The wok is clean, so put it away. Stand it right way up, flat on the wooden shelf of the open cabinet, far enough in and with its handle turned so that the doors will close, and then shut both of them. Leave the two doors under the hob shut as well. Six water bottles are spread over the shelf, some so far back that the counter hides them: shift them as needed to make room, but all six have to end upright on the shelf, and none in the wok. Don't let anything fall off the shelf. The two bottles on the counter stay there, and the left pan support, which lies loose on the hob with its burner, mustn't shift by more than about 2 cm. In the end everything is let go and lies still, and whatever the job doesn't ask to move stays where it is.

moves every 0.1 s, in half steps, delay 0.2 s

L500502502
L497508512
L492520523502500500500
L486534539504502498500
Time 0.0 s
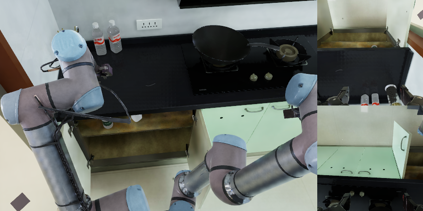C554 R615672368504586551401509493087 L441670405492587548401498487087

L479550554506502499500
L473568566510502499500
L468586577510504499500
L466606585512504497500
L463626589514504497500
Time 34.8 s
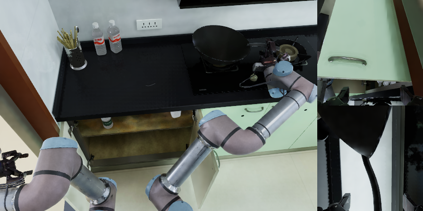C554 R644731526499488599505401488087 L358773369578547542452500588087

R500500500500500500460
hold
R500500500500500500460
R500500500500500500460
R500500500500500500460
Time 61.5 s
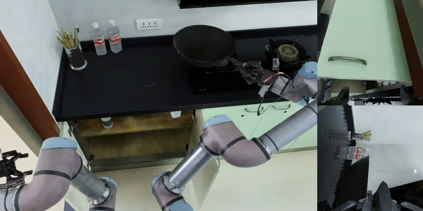C554 R590709462421500561500400500016 L358773369578547542452500588087

R464492460500488500490
R464492460500488500490
R464492460500488500490
R464492462500488498490
R464492460500490498490
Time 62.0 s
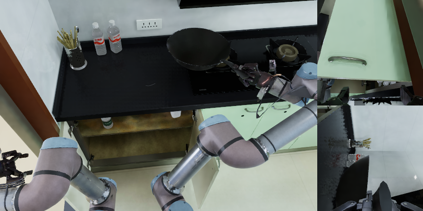C554 R585708456417500556500400500016 L358773369578547542452500588087

R464494460500490498490
R464494460500490500490
R464494460500488500490
R462494460500488500490
R462494460500488500490
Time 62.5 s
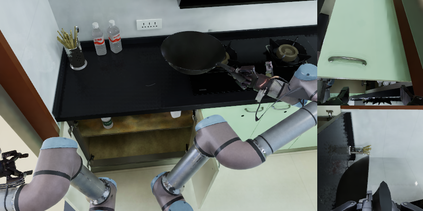C554 R580708451414500552500400500016 L358773369578547542452500588087

R464494460500488500490
R464496460500490500490
R466496458500490500490
R466496458500490500490
R464496458500488500490
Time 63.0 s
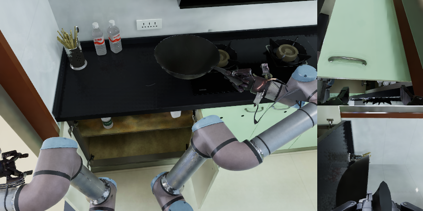C554 R574708445411500546500400500016 L358773369578547542452500588087

R464496458500488500490
R464498458500488500490
R466498460500490500490
R466498460500490500490
R466498460500490500490
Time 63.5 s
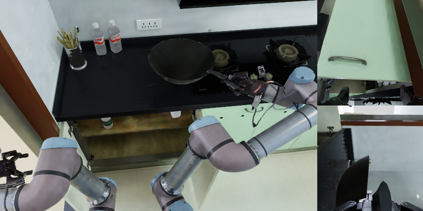C554 R569708440409500541500400500016 L358773369578547542452500588087

R466498458500488500490
R466498458500488500490
R466500456500488500490
R466500458500488500490
R466500458500490500490
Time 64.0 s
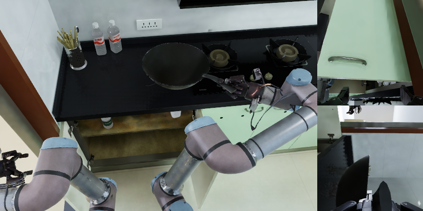C554 R565708434407500536500400500016 L358773369578547542452500588087

R466500458500490500490
R466500458500490500490
R468500459500490500490
R468502459500490500490
R468502457500488500490
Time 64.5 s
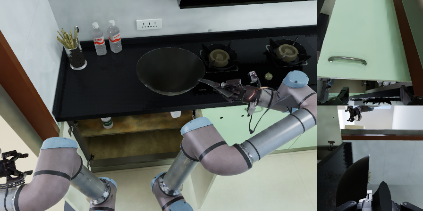C554 R560709428405500530500400500016 L358773369578547542452500588087

R468502457500488500490
R468502459500488500490
R468502459500490500490
R468502459500490500490
R468504457500490500490
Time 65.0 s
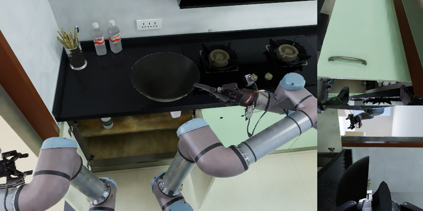C554 R555709422403500525500400500016 L358773369578547542452500588087

R468504457500490500490
R468504457500490500490
R468504457500488500490
R468504459500488500490
R470504459500488500490
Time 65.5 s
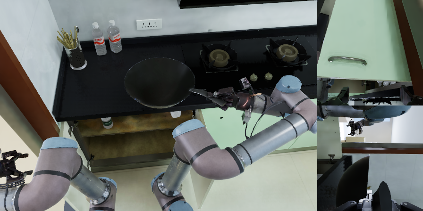C554 R551710416402500520500400500016 L358773369578547542452500588087

R470506459500490500490
R470506457500490500490
R468506457500490500490
R470506457500490500490
R470508457500488500490
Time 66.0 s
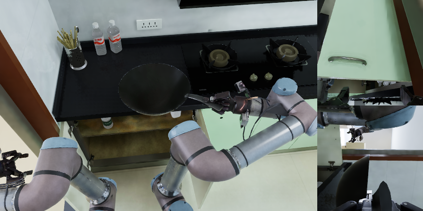C554 R546712410401500514500400500016 L358773369578547542452500588087

R470508459500488500490
R470510459500488500490
R470512459500490498490
R470512459500490498490
R470514459500490498490
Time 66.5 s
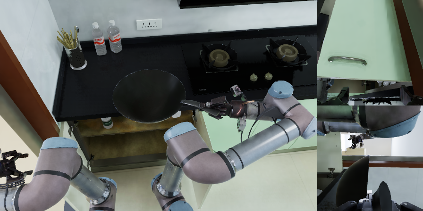C554 R542713404400500508500400500016 L358773369578547542452500588087

R470514459498490498490
R472516459498490498490
R472516461498490498490
R473520463498490498490
R473522467500490496490
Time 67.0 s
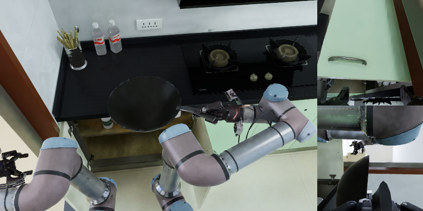C554 R538716398400501503499400500016 L358773369578547542452500588087

R473526469500490496490
R473528471499490494490
R471530471499490494490
R473532471499492494490
R473532471499492494490
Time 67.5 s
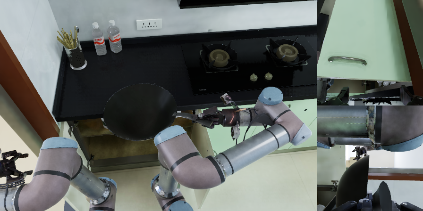C554 R534720394400503498497400500016 L358773369578547542452500588087

R474532475499492494490
R474534477499492492490
R474536479499494492490
R474538479499494490490
R474540481499494490490
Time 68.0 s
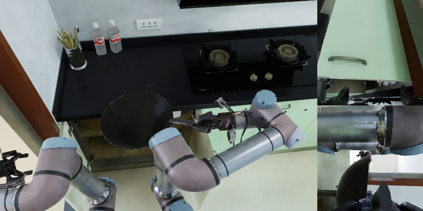C554 R531725390400507494493400500016 L358773369578547542452500588087

R476540482499494490490
R476538482499494490490
R476538482499494490490
R475538484499494490490
R475540484499494490490
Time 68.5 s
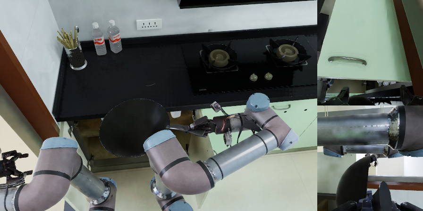C554 R527731387401513491487401500016 L358773369578547542452500588087

R475540486499494490490
R475542486499494490490
R475542486499496490490
R475540486499496490490
R475540486499496490490
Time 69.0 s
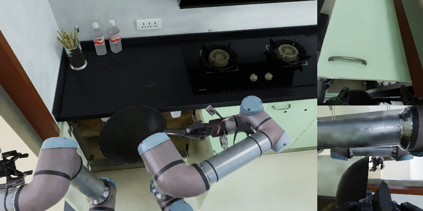C554 R524737385402518488482402500016 L358773369578547542452500588087

R473540487499498490490
R473540487499498490490
R473540489499500490490
R473540489499500490490
R473540491499500490490
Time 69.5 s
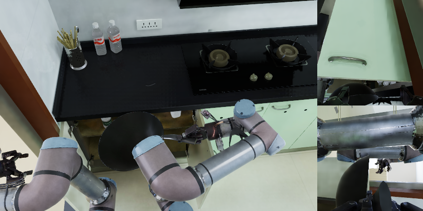C554 R521744383404523487476403500016 L358773369578547542452500588087

R473538491499500490490
R470538495499502490490
R470538497499504490490
R468538501499506490490
R468536503499508490490
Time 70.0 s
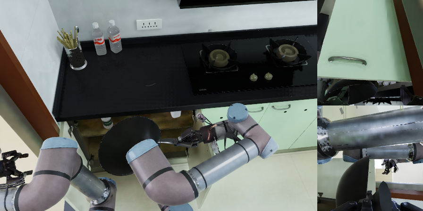C554 R517750382405529487471404500016 L358773369578547542452500588087

R465536505499508490490
R465536505499510490490
R467536505499510492490
R467534507499512492490
R465532509499514492490
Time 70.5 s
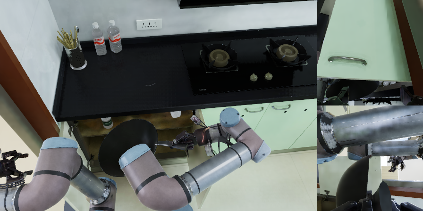C554 R512756382406534490466406502016 L358773369578547542452500588087

R465532513499516492490
R462532514499516492490
R462532514499516492490
R462530514499518492490
R462528516499518492490
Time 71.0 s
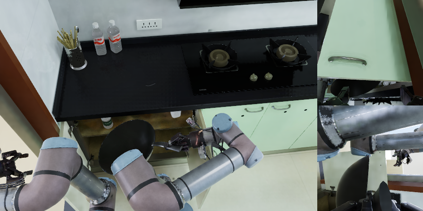C554 R507761384408538497462408505016 L358773369578547542452500588087

R462528516499520492490
R462526518499522492490
R462526520499522492490
R462526520499522494490
R462524520499522494490
